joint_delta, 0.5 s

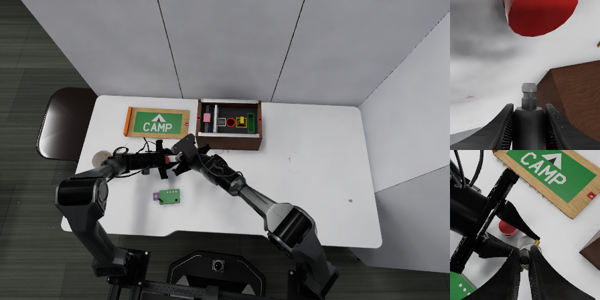R joints 53 123 -97 3 25 3, 359 149 166, 42 57 -70, 74 -67 -10, 7. L joints 7 115 -52 -85 49 -19, 381 186 67, 35 -71 -60, 93 24 27, 25. Camera 52 -18 996, 37 3 -93, 7 -100 0

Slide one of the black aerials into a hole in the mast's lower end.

R501500502499500501516 L499500500500503500476
